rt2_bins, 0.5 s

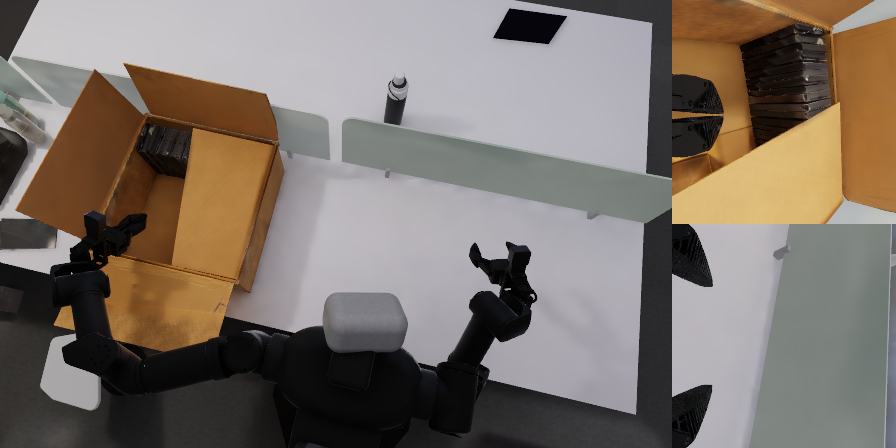R 477 -335 237, 77 23 -60, 26 -96 -3, 92. L 308 722 268, 78 -16 -60, -20 -98 0, 0. Camera 12 3 1624, 29 9 -95, 23 -97 -3

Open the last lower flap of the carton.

0 128 128 128 128 128 128 0 123 98 79 112 152 101 255
